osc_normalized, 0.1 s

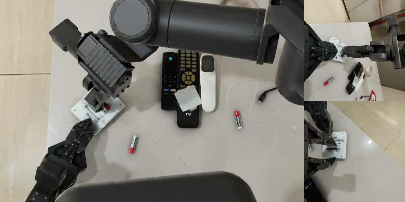R 307 85 36, -9 10 -99, 70 -70 -13, 38. L 242 128 44, 81 -37 -44, -45 -89 -8, 0. Camera 147 5 869, 18 -3 -98, -1 -100 2

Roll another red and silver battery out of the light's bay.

[0.006, -0.006, 0.012, 0.020, 0.016, -0.002, 0.52, 0.000, 0.000, 0.000, 0.000, 0.000, 0.000, 1.00]
